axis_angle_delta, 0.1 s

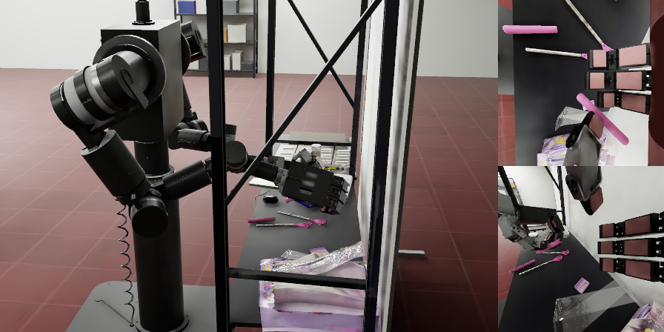R 591 -98 262, 71 65 27, 47 -15 -87, 42, tips -25 92 159, -31 133 161, -37 155 138, -34 175 112. L 502 36 143, 55 -83 -12, -62 -50 61, 8, tips -20 -101 153, -23 -120 138, -40 -122 102, -38 -141 77. Camera 518 -1775 925, -10 93 -34, 99 10 0

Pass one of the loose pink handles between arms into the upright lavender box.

right position: 0.6 3.9 -0.6; rotation: 0.92 0.07 -0.38 4.0; gripper: 4.1; thumb: 0.0 0.0 0.0; index: 0.0 0.1 0.0; middle: 0.0 0.0 0.0; ring: 0.0 0.0 0.0
left position: 3.0 -0.2 3.0; rotation: -0.91 0.16 0.39 15.2; gripper: 0.7; thumb: 0.0 0.0 0.0; index: 0.0 0.0 0.0; middle: 0.0 0.0 0.0
